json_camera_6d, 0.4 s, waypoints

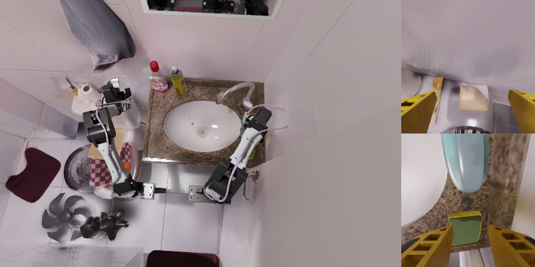R 240 22 1026, 16 18 97, 99 2 -17, 43. L -484 -251 1251, -19 -56 80, 98 -16 12, 89. Camera 1248, 0 -26 -97
{"right": {"position": [0.240, 0.022, 1.026], "rotation": [0.045, -0.984, 0.174, 0.986, 0.015, -0.167], "gripper": 0.043}, "left": {"position": [-0.484, -0.251, 1.251], "rotation": [-0.060, -0.809, -0.584, 0.979, -0.162, 0.124], "gripper": 0.089}}

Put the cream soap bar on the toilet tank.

{"done": true}
